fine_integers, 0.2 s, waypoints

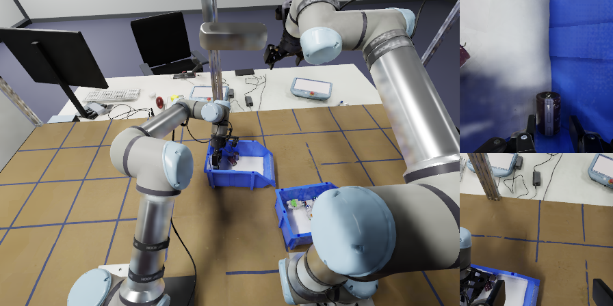R 579 -243 547, 50 0 -87, 9 -99 5, 88. L 500 28 80, -61 15 -78, -77 13 62, 36. Camera -125 -33 915, 66 -1 -75, -5 -100 -3
57923,-24294,54653,30068,1583,8076,8754,50049,2765,8009,16935,-20284,-7493,3620

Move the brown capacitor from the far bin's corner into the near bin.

57905,-24294,54650,30070,1582,8069,8757,49620,2957,7200,16737,-20045,-7834,3631
